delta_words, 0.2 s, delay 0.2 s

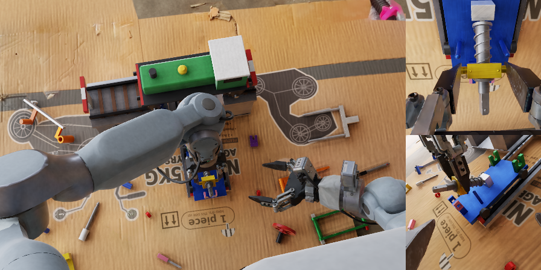R 126 1112 199, -88 42 21, 39 41 82, 101. L 13 1127 202, 6 97 -23, 98 -2 19, 46. Camera 1206, 0 96 27, 100 0 0

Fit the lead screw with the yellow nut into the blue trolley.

R right 0 tipaway 0 L right 1 down 6 near 3 tipaway 6 tipleft 1 close 46
